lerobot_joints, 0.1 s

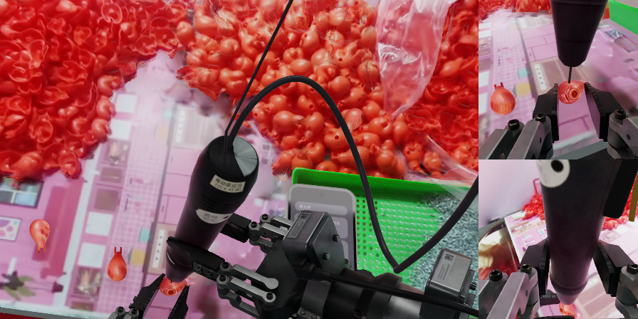R joints -17 40 -33 105 69 -17 -18, 492 65 123, 34 90 -28, 88 -41 -23, 38. L joints 44 -40 35 -125 -53 9 -52, 466 76 10, 88 -24 -42, -26 -97 0, 24. Camera 291 49 704, 43 -3 -90, 13 -99 10
{"right_j1.pos": -16.6, "right_j2.pos": 39.8, "right_j3.pos": -32.5, "right_j4.pos": 105.5, "right_j5.pos": 69.4, "right_j6.pos": -16.8, "right_j7.pos": -17.5, "right_grip.pos": 38, "left_j1.pos": 43.9, "left_j2.pos": -40.0, "left_j3.pos": 35.1, "left_j4.pos": -125.4, "left_j5.pos": -53.1, "left_j6.pos": 9.2, "left_j7.pos": -51.8, "left_grip.pos": 24}

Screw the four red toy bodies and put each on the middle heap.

{"right_j1.pos": -13.3, "right_j2.pos": 38.6, "right_j3.pos": -30.9, "right_j4.pos": 105.7, "right_j5.pos": 71.6, "right_j6.pos": -21.1, "right_j7.pos": -18.8, "right_grip.pos": 0, "left_j1.pos": 43.8, "left_j2.pos": -40.0, "left_j3.pos": 35.0, "left_j4.pos": -125.6, "left_j5.pos": -53.2, "left_j6.pos": 9.4, "left_j7.pos": -52.0, "left_grip.pos": 0}
